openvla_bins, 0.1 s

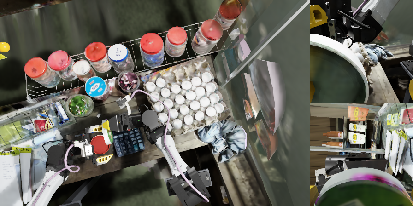R -180 85 985, -99 15 0, 1 6 100, 91. L -182 154 985, 99 -16 1, 16 99 -6, 94. Camera 1235, 0 -5 -100

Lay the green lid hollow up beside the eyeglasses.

128 128 128 128 128 128 137 128 128 128 128 128 128 255
